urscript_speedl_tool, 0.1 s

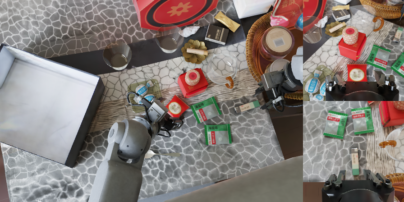R 333 1135 293, -16 98 -5, -27 1 96, 41. L 70 1140 274, 43 78 46, 73 0 -68, 73. Camera 1200, 0 97 25, 100 0 0

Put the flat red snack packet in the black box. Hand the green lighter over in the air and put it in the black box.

speedl(in_tool([0.001, 0.011, 0.096, 0.00, 0.00, -0.08]), a=5) # right
rq_move(135) # right
speedl(in_tool([-0.026, 0.003, 0.106, -0.26, -0.11, 0.30]), a=5) # left
rq_move(42) # left
